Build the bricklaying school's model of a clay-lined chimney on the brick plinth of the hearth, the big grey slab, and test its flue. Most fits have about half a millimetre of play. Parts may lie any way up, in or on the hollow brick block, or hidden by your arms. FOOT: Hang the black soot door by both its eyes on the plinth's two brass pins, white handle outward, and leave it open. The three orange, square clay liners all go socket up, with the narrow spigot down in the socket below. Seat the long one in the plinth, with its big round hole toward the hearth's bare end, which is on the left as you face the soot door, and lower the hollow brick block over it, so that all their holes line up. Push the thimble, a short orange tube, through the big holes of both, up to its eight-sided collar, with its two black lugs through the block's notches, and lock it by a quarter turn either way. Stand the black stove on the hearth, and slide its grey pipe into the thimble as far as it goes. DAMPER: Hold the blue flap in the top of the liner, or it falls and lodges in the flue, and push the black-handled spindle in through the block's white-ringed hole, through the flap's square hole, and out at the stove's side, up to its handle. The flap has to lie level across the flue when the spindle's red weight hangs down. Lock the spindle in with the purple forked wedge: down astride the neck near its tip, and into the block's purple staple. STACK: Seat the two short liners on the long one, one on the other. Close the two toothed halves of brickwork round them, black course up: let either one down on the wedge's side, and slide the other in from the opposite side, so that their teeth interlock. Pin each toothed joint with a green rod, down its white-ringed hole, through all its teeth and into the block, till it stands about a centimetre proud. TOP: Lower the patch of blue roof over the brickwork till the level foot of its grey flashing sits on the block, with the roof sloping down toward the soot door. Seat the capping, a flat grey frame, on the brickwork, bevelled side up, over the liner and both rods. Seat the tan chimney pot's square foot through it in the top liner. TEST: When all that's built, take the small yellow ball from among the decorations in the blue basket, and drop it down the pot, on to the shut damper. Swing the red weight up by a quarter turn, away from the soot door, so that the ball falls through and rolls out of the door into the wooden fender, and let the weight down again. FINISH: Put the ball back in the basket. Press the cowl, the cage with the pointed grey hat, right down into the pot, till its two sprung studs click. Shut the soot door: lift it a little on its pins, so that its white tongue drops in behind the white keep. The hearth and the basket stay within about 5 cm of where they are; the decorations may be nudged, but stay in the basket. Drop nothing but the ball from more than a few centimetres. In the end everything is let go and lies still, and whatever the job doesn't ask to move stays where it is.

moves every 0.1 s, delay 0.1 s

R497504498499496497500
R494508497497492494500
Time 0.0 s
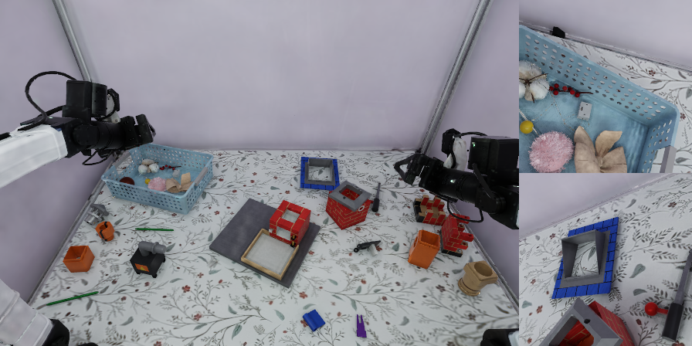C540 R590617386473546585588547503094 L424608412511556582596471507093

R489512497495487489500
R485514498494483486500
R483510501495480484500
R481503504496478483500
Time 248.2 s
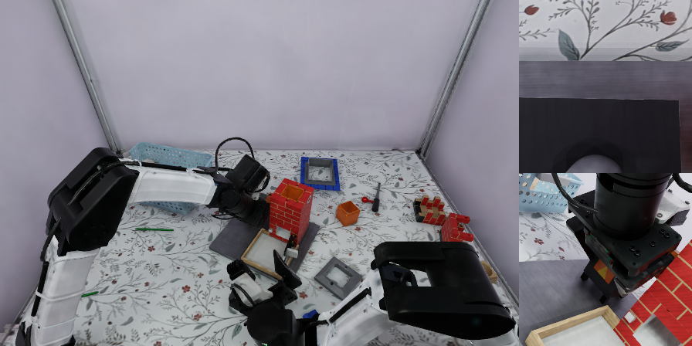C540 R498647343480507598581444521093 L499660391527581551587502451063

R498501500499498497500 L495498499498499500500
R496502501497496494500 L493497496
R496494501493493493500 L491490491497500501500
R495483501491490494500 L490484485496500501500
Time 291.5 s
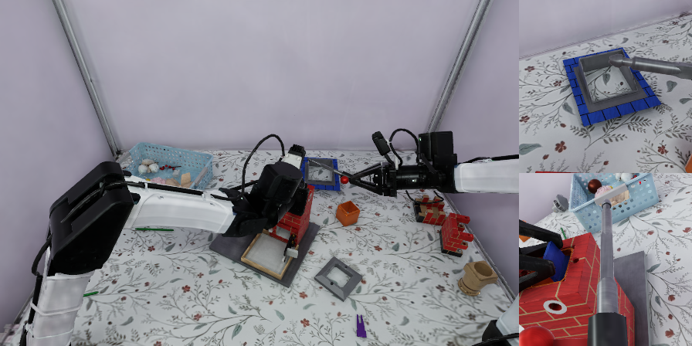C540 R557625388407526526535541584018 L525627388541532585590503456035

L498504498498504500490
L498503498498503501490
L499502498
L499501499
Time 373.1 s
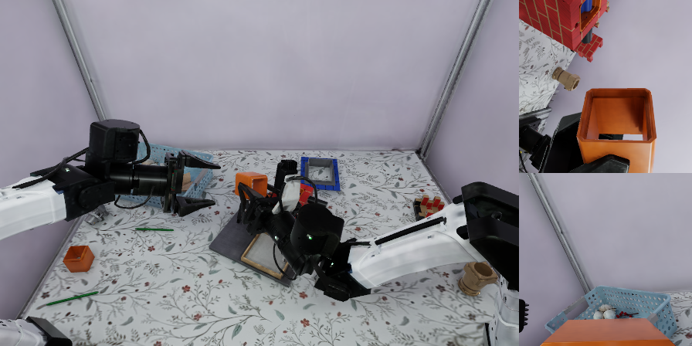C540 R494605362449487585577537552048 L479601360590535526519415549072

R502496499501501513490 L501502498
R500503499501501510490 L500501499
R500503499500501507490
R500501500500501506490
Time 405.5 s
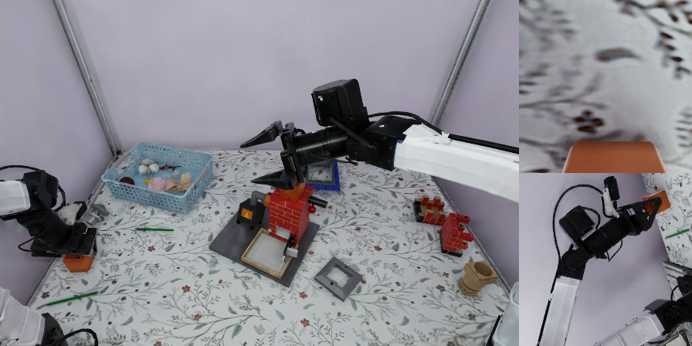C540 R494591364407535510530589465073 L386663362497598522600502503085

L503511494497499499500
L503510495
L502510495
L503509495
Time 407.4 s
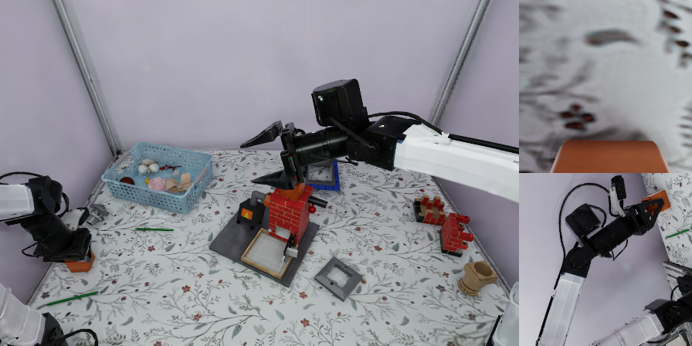C540 R494591364407535510530589465073 L387666361498598519600501504048

L499472507502498505490
L498462523508498509490
L497465525510499509490
L502465530513500509490
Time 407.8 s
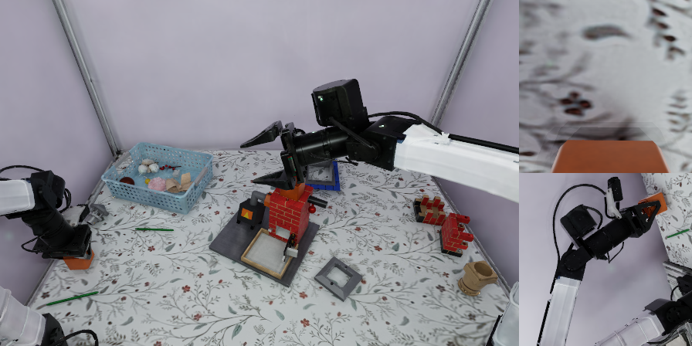C540 R494591364407536510530589465073 L388662362494598519600505504048

L505467531514500509490
L509465537516501510490
L515460544520501510490
L516458546522501509490
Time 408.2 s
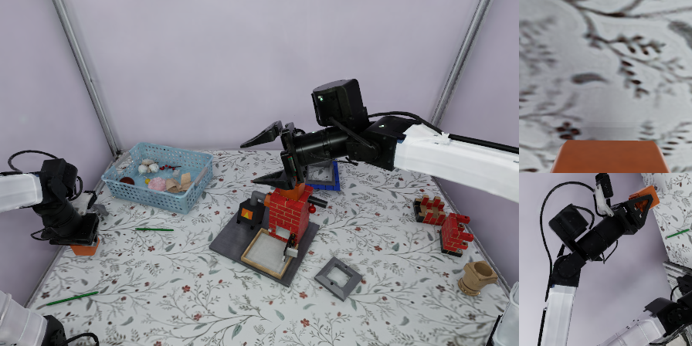C540 R494591364407535510530589465073 L392656368488596527599512502048

L519457545523500509490
L511463537520499506490
L514462535521499505490
L518460535522499504490
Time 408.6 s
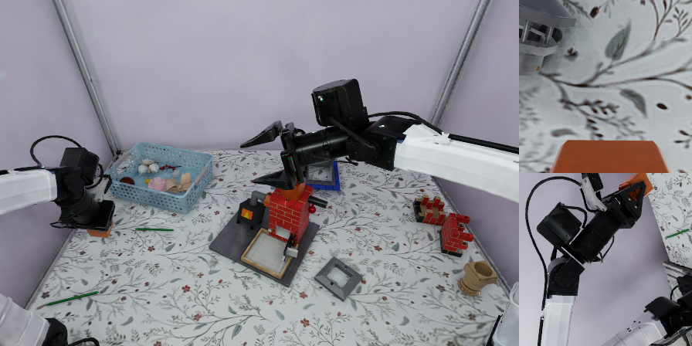C540 R494591364407535510530589465073 L399651376484590540598518499048

L525456537524500504490
L521461532521500503490
L520460531522499501490
L523457530523498500490
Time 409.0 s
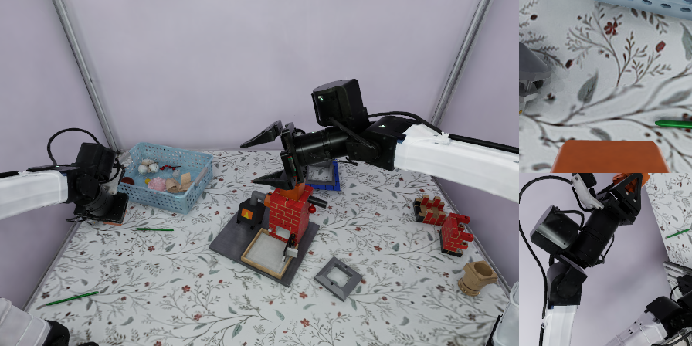C540 R494591364407535510530589465073 L407646382483584552598521498048

L530453531525499499490
L525458527522500499490
L525457525522499497490
L526456523523498496490
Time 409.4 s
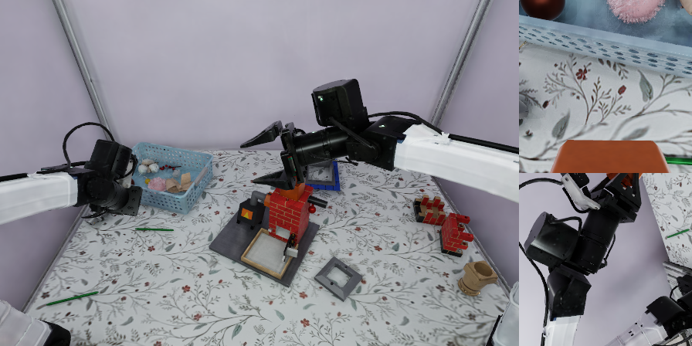C540 R494591364407536510530589465073 L417641387485576563598522498048

L534452522525499495490
L528457519522499495490
L526457515522498493490
L527458513522498492490
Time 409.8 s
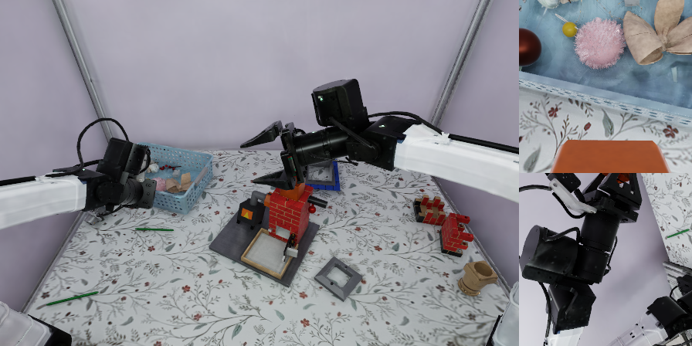C540 R494591364407535510530589465073 L427635390489567573598519497048

L533456510523499491490
L540456506523500489490
L538456503522499488490
L535456502522498487490
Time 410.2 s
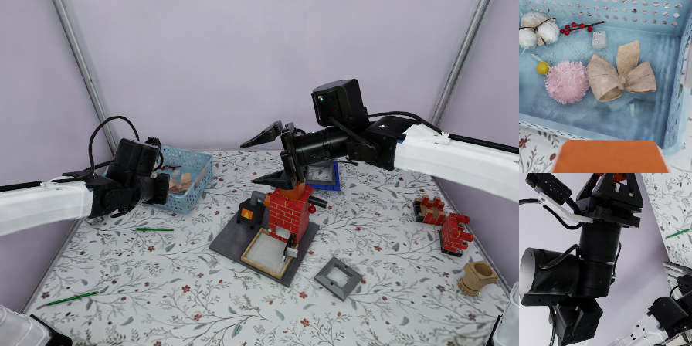C540 R494591364407536510530589465073 L438628391495557582599513496048

L534456498522498485490
L533456496521498484490
L531456494520498483490
L531454492519499482490
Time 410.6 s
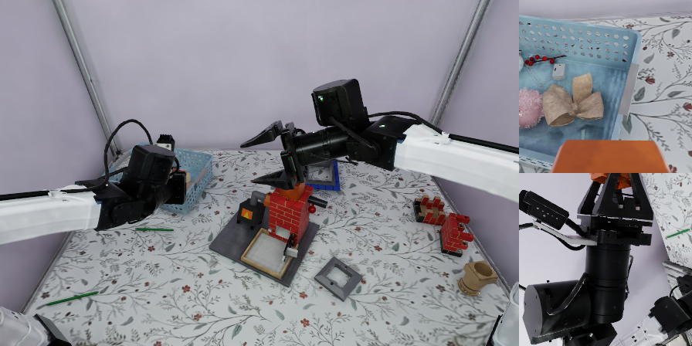C540 R494591364407535510530589465073 L451622388503545589600504494048

L530454489519499480490
L527457488517499481490
L526457484516499479490
L525456482516499478490
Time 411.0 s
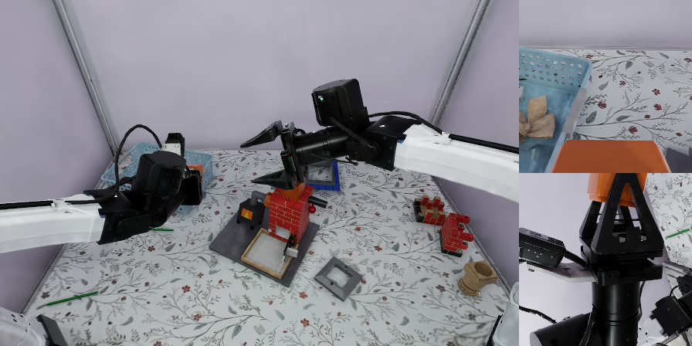C540 R494591364407535510530589465073 L462615383512533593599492490048

L521458483514499479490
L521457480513500478490
L518459480512499479490
L517462479510500480490
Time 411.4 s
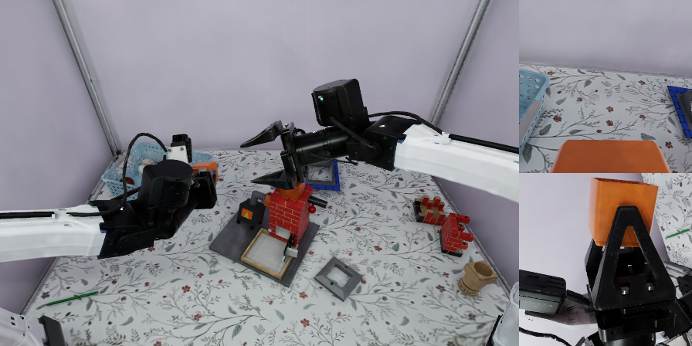C540 R494591364407535510530589465073 L472609377520523595597479485048

L509468486508499484490
L505471489507499486490
L503474491506499487490
L504476489506500488490
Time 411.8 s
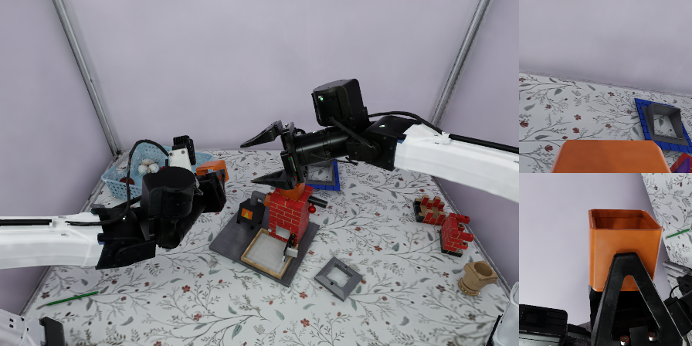C540 R494591364407535510530589465073 L477604371525516596593470481048

L505477489505500489490
L503478491505500490490
L501478494504499491490
L501479494504500492490
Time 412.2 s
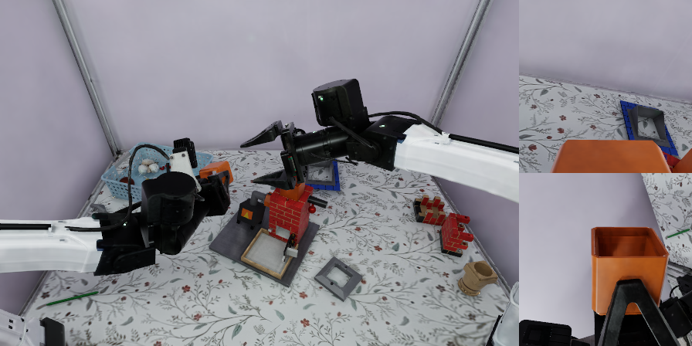C540 R494591364407535510530589465073 L480603368528513595591466478048

L501480494504500492490
L502480493504500492490
L500481494504500493490
L498482496503499493490
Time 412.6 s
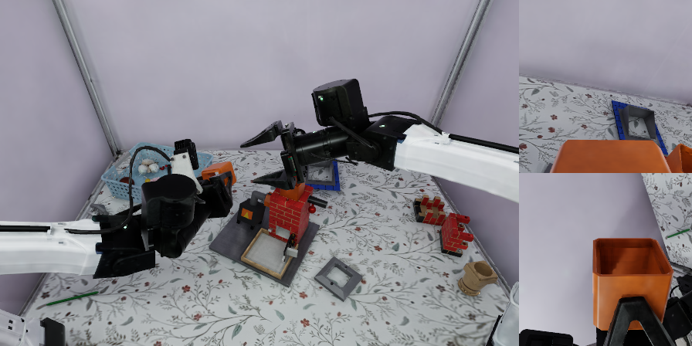C540 R494591364407535510530589465073 L481602366530512595590464476048

L496483499503499494490
L496483500503498494490
L496484500503499495490
L496484500503499495490
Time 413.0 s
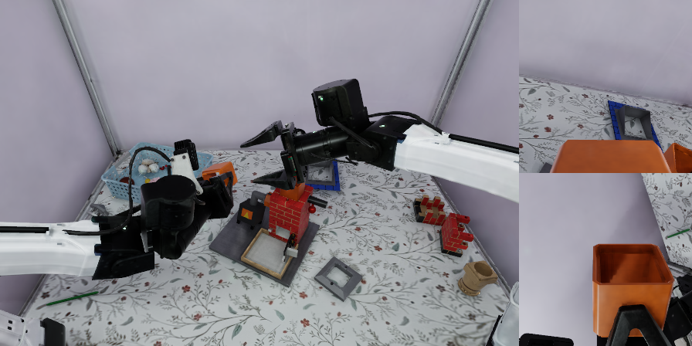C540 R494591364407535510530589465073 L482601365530512595590463476048

L497485500503499495490
L498489500502499496490
L500494500
hold
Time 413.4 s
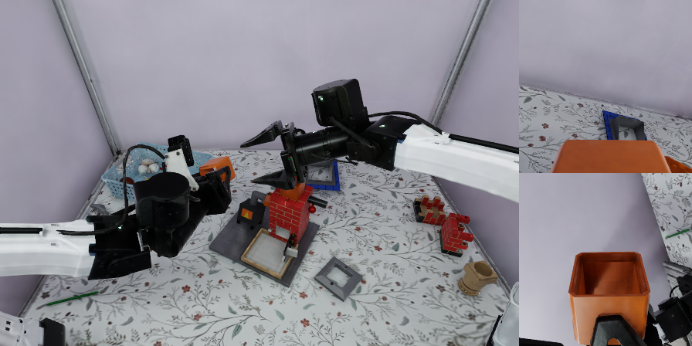C540 R494591364407535510530589465073 L481598365530508595588460476048

hold
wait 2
R495500501
R491501502500501500500
R482504503500501500511
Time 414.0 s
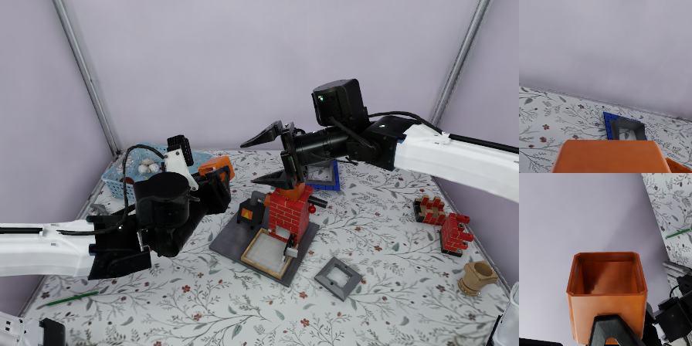C540 R494591364407535510530589465073 L481597365529508595588460476048

R473508504500501500511
R467510506500500500508
R464513505
R470511506
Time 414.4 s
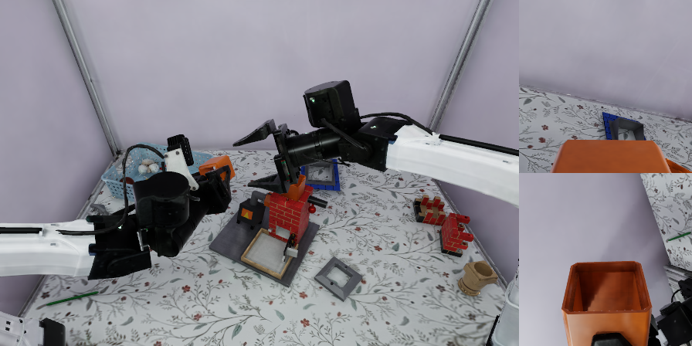C540 R490593364408537510531588464084 L481597365529508595588459476048

R474507506
R477502506502500503500 L500502500
R477500505502500503500 L500502500
R478502504502500502500 L500502500
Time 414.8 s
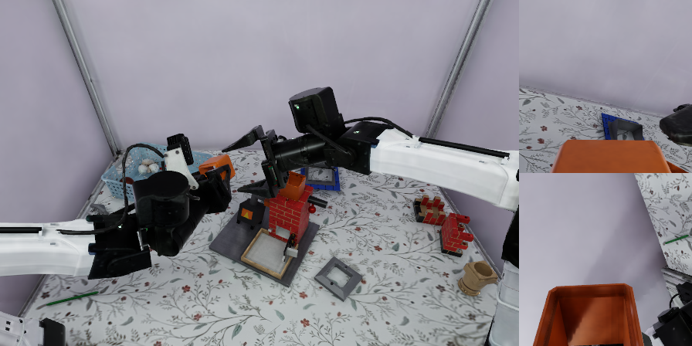C540 R485596365408538510532587463084 L481597365529508595588459476048

R479502504 L500502500
R479503503 L500502500
R480504503501499502500 L500502500
R481504503 L500502500
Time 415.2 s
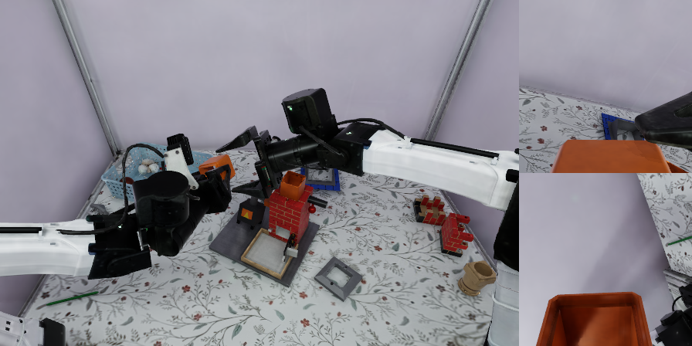C540 R482596365408538510532587463084 L481597365529508595588459476048

R484503503 L500502500
R486501503 L500502500
R487499502502499502500 L500502500
R487499502502499502500
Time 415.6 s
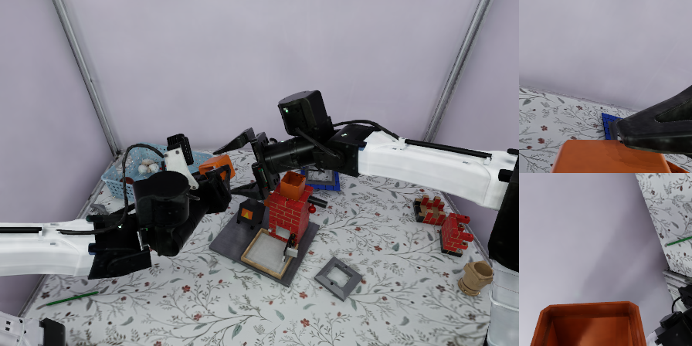C540 R481597365408538510532587462084 L481597365529508595588459476048

R487499502502499502500
R489502502
R494503501
R498500502
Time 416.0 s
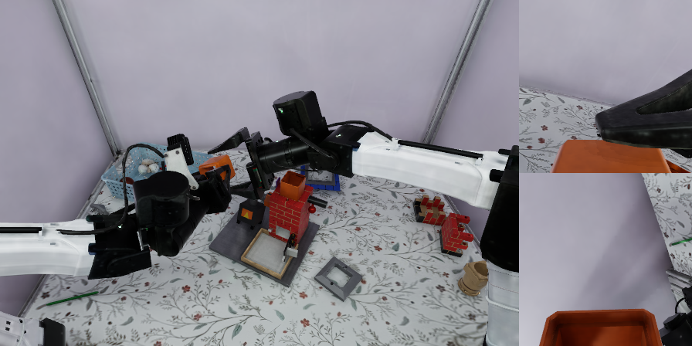C540 R478597365407537509531588464084 L481597365529508595588459476048

R500497501
R500497501
hold
hold
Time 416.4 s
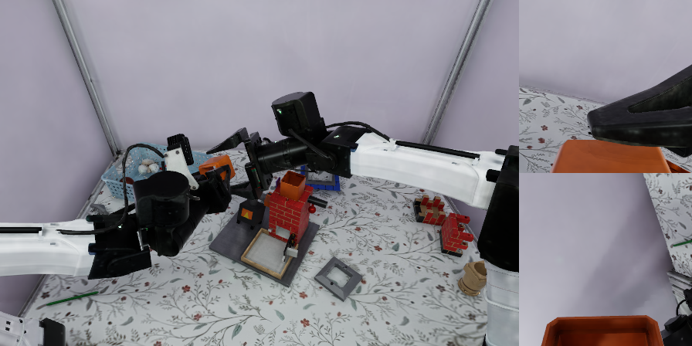C540 R478597365407536510531588464084 L481597365529508595588459476048

hold
R501500500500500500460
R501500500500500500460
R501500500500500500465
